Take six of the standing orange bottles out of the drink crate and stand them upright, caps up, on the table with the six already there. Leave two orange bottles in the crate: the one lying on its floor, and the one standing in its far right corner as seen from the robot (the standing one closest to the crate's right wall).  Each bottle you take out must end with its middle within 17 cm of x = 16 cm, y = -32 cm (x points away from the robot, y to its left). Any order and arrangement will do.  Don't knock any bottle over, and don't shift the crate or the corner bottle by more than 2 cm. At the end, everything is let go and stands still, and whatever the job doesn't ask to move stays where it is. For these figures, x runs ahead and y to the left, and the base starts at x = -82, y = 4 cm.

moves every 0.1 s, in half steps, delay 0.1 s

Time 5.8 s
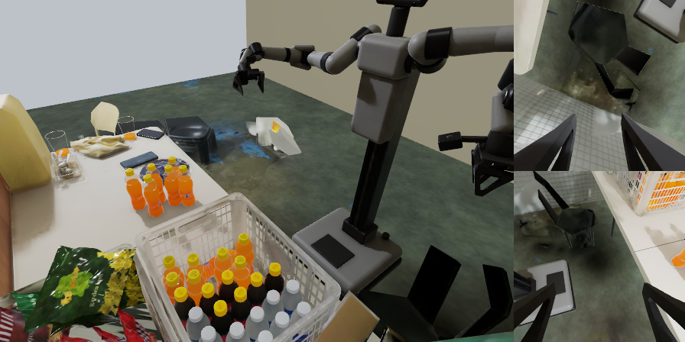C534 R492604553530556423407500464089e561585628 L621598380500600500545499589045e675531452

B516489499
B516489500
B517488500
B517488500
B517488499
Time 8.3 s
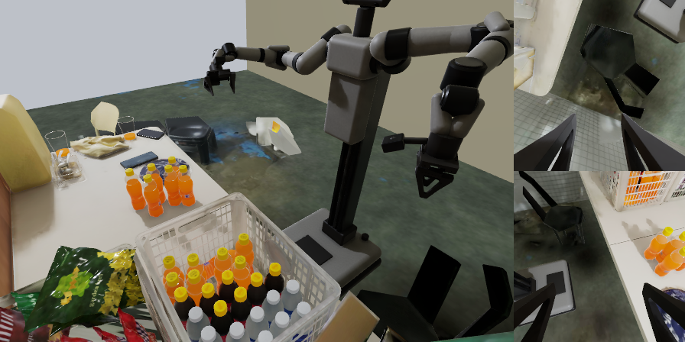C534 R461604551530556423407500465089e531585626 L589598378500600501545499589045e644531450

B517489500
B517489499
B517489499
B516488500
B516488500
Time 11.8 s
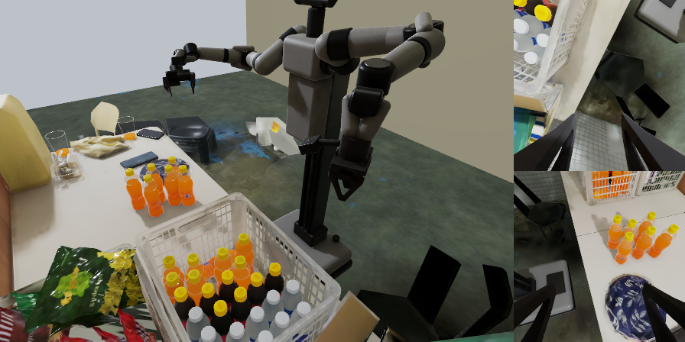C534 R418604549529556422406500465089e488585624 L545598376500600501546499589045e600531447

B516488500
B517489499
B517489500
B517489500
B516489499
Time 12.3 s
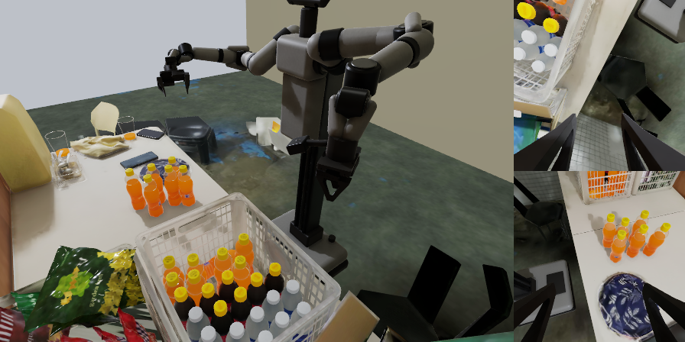C534 R412604549529556422406500465089e482585624 L539598376500600501546499589045e593531447

B516489499
B516489500
B516488500
B516488499
B516488499
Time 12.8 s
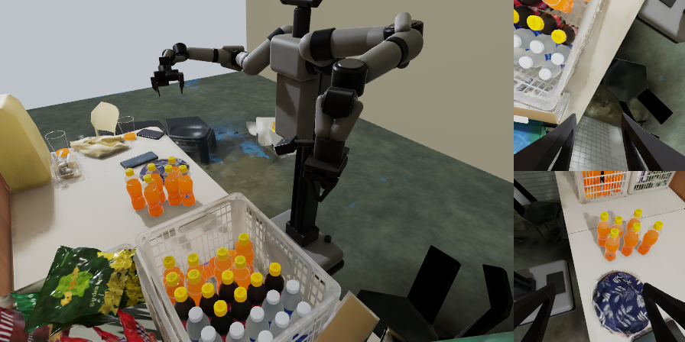C534 R406604549529556422406500465089e476585623 L532598375500600501546499589045e587531446

B516489500
B516489500
B516489500
B516489499
B517488499
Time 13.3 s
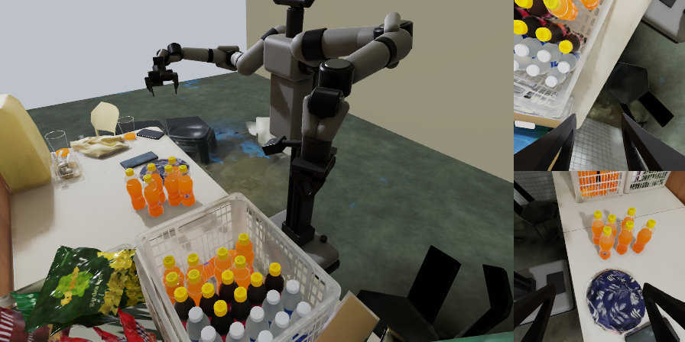C534 R400604549529556422406500465089e469585623 L526598375500600501546499589045e581531446

B517488500
B517488500
B516488499
B516489500
B516489500
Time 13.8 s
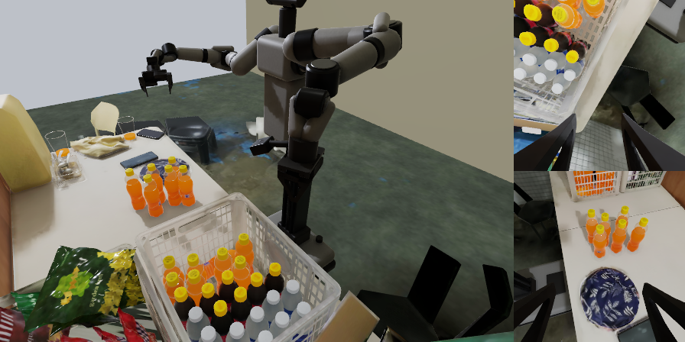C534 R393604549529556422406500465089e463585623 L519598375500600501546499589045e574531446

B516489499
B516489499
B516489500
B516489500
B516489499
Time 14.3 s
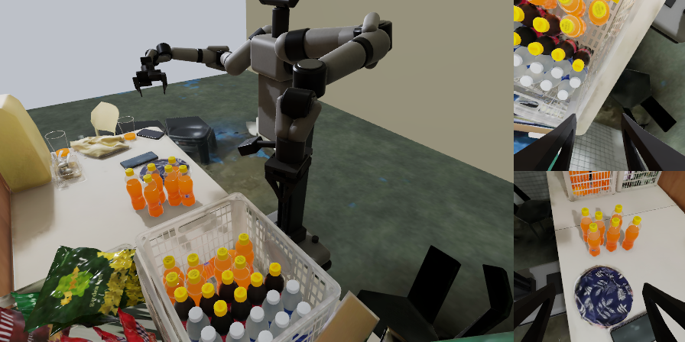C534 R387604549529556422406500466089e457585623 L513598374500600501546499589045e568531445

B516488499
B517488500
B517488500
B517489499
B516489499
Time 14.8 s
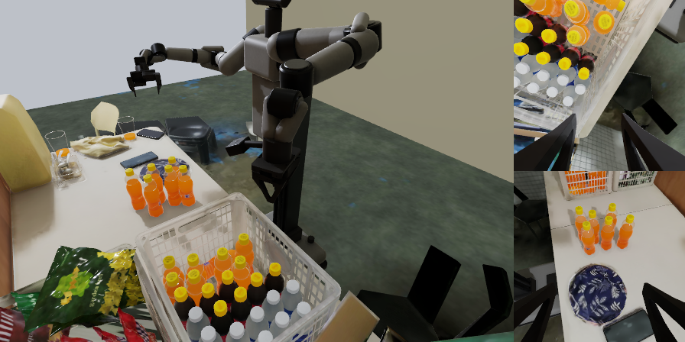C534 R381604548529556422406500466089e451585622 L507598374500600501546499589045e562531445

B516489500
B516489500
B516488499
B516488499
B516488500
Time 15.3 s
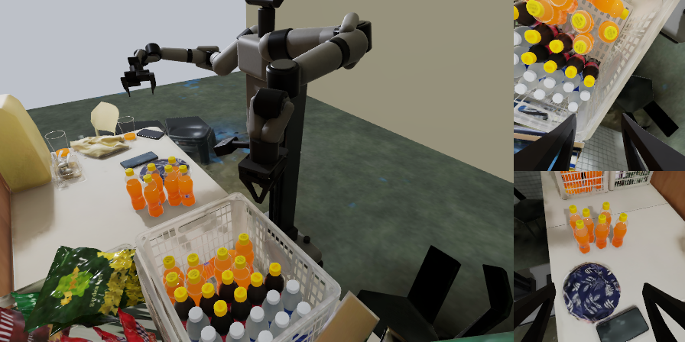C534 R375604548528556422406500466089e445585622 L501598374500600501547499588045e556531445

B516489500
B517489500
B517489500
B517489499
B516488499
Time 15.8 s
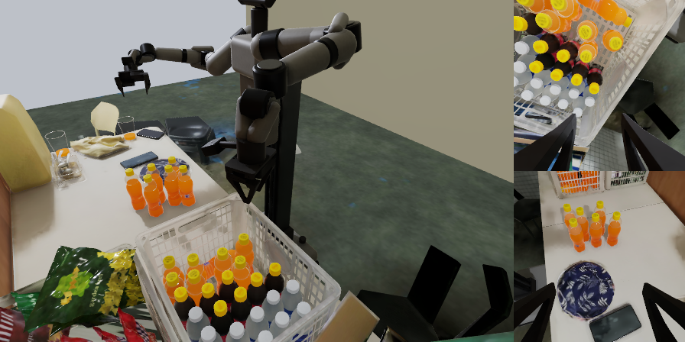C534 R369604548528556422406500466089e439585622 L494598374500600501547499588045e549531444

B516488499
B516488500
B516489500
B516489499
B516489499
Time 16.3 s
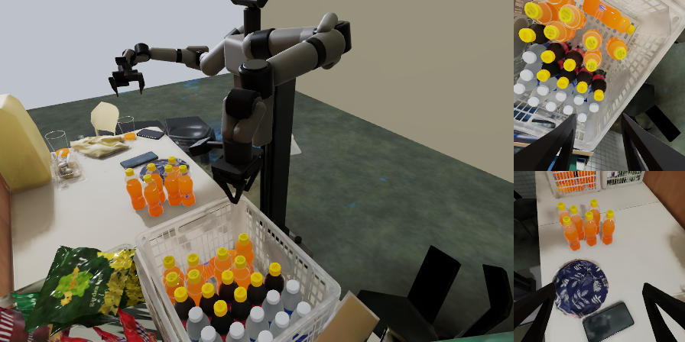C534 R362604548528556422406500466089e433585622 L488598373500600501547499588045e543531444

B516489500
B516489500
B516489499
B516488499
B516488500
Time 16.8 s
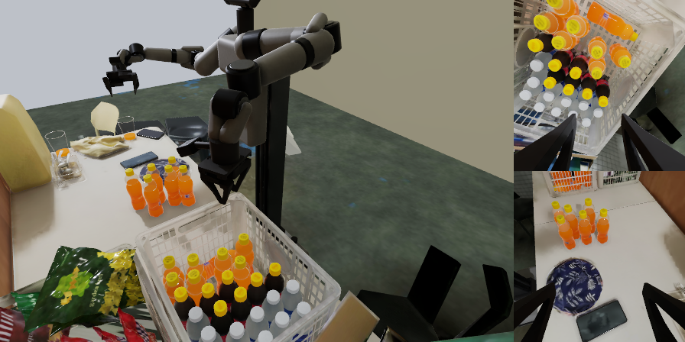C534 R356604548528556422406500466089e427585622 L482598373500600501547499588045e537531444

B517488500
B517489500
B517489500
B516489499
B516489499
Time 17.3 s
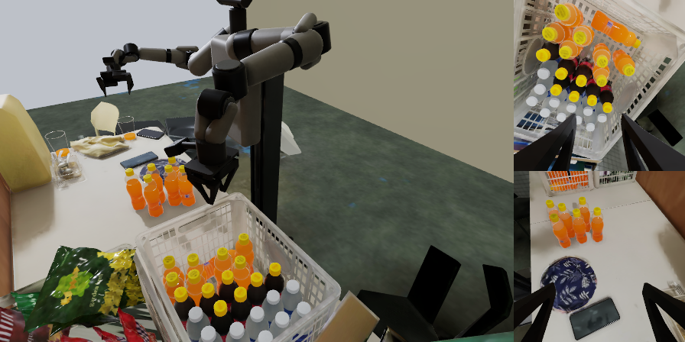C534 R350604548528556422406500466089e420585621 L475598373500600501547499588045e531531443

B516488500
B516488500
B516488499
B516489499
B516489500
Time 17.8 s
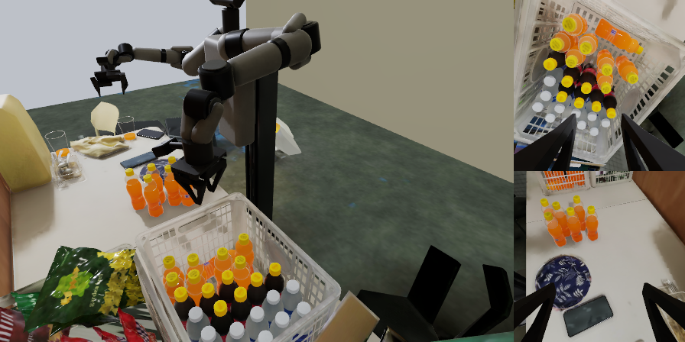C534 R344604548528556422406500466089e414585621 L469598373500600501547499588045e524531443

B516489500
B517489499
B517488499
B513491500
B508494500
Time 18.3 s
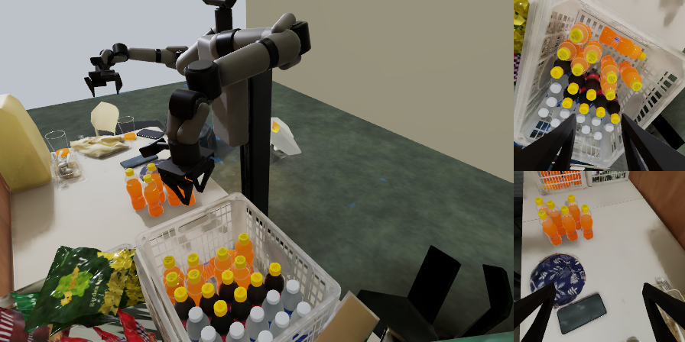C534 R338604547528556422406500466089e409585621 L462598372500600501547499588045e518531443

B504497500
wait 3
L503508500e500500500
L508526496504500505500e501506498
L516552494509502511500e500514497
L529576491512500514500e499522494
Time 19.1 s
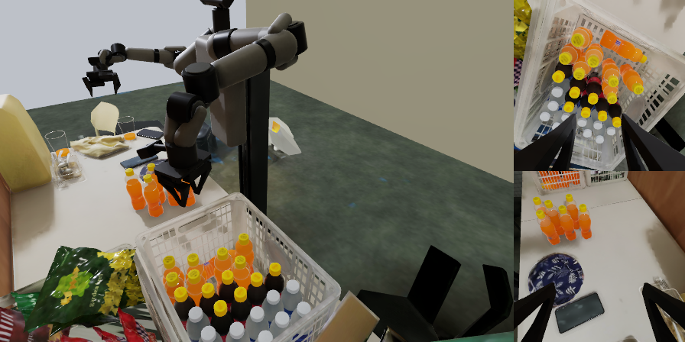C534 R336604547528556422406500466089e407585621 L462601372498600502548499588045e516532443

L524588497513502519500e496526492
L526592501512504521500e493528493
L533594506511504520500e489526495
L532588513507504517500e486524495
L521566512502504518500e483518496
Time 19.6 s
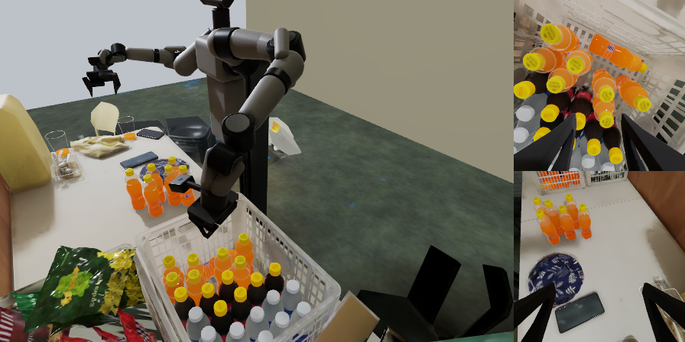C534 R336604547528556422406500466089e407585621 L473626373485598515550495586045e515538441

L508540506499506519500e485514497
L506524499498504513500e488510496
L503516500498502506500e492508497
L497506500e496502499
L495498497
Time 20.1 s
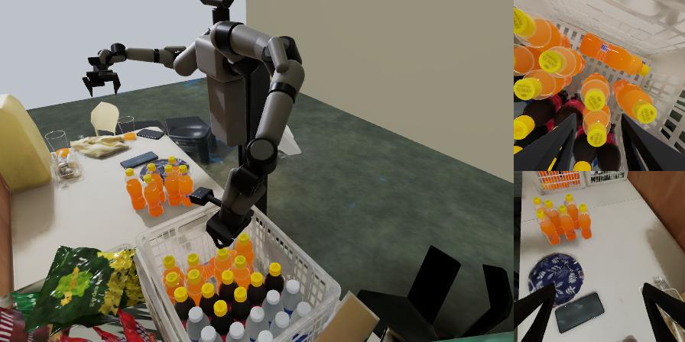C534 R336604547528556422406500466089e407585621 L477636376477596517553498585045e513541440

L496496495
hold
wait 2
L492520497
L488540496499500504500
L490558503
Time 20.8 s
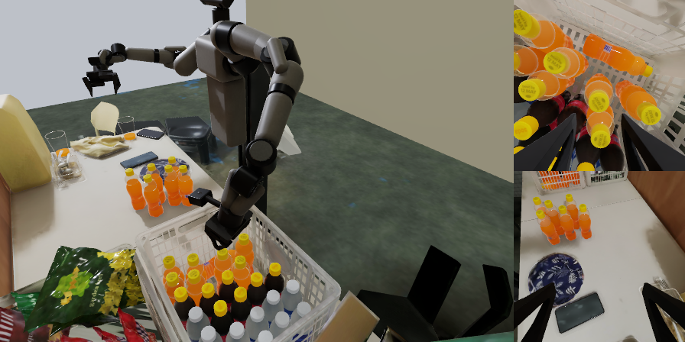C534 R336604547528556422406500466089e407585621 L476637375475596515553500585045e512543440

L498566506
L500552503
L502540501
L500524500
L503514500
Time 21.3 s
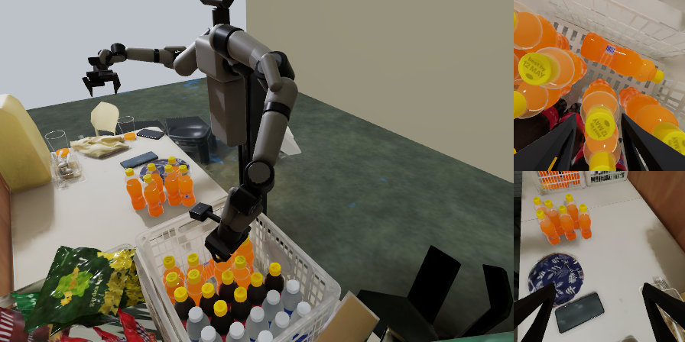C534 R336604547528556422406500466089e407585621 L475649375474595516553500585045e509550437

L503506500498500499460
L504504498498500499460
L503504500500500500470
L503504500500500500474
L504504501500500500474
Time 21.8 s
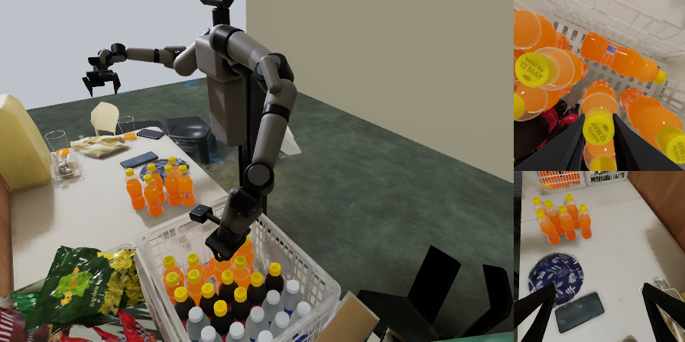C534 R336604547528556422406500466089e407585621 L475649375474595516553500585027e508550437

L504504501500500497474
L505484503
L505462506
L499432512
L502404504
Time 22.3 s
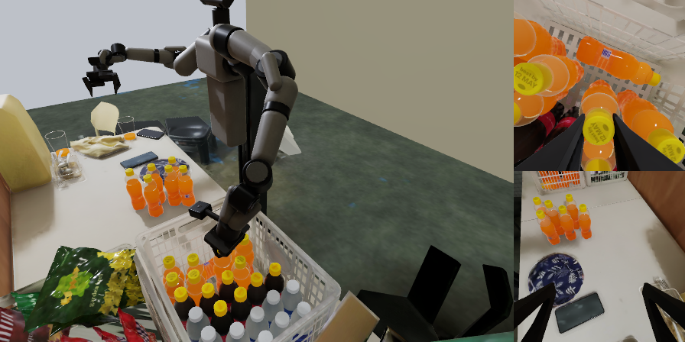C534 R336604547528556422406500466089e407585621 L474647378475595518554499584027e510547438

L498380496
L500374493
L502374494
L503376495
L498378496
